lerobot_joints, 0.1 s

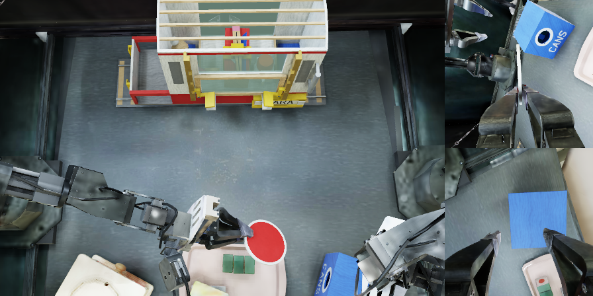R joints 26 -8 15 16 97 -131, -167 -255 215, -13 -35 -93, -93 38 -1, 48. L joints -11 -1 37 7 -19 61, -95 -24 204, -23 -92 -33, -32 39 -87, 3. Camera -147 20 976, 26 -1 -96, -2 -100 0
{"right_j1.pos": 25.9, "right_j2.pos": -8.1, "right_j3.pos": 15.2, "right_j4.pos": 16.1, "right_j5.pos": 96.6, "right_j6.pos": -131.0, "right_grip.pos": 80, "left_j1.pos": -10.7, "left_j2.pos": -1.1, "left_j3.pos": 37.2, "left_j4.pos": 6.8, "left_j5.pos": -18.6, "left_j6.pos": 61.3, "left_grip.pos": 5}

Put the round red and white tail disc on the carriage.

{"right_j1.pos": 26.3, "right_j2.pos": -8.9, "right_j3.pos": 14.9, "right_j4.pos": 16.7, "right_j5.pos": 97.0, "right_j6.pos": -131.0, "right_grip.pos": 80, "left_j1.pos": -8.6, "left_j2.pos": -7.9, "left_j3.pos": 41.5, "left_j4.pos": 7.6, "left_j5.pos": -12.3, "left_j6.pos": 54.1, "left_grip.pos": 0}
